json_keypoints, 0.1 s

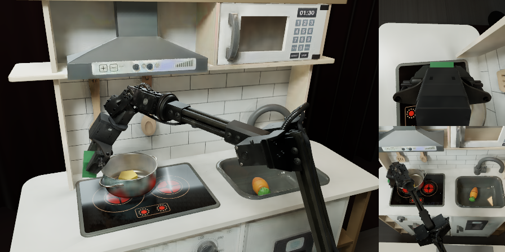R 386 259 104, 24 51 -83, 97 -16 19, 35. Camera -182 318 407, 84 -39 -39, -41 -91 2
{"arm": {"points": [357.2, 197.9, 202.8, 359.7, 263.2, 98.5, 412.9, 254.7, 108.9]}}

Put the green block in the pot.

{"arm": {"points": [351.2, 186.3, 207.4, 382.8, 250.7, 110.7, 401.4, 244.5, 114.7]}}
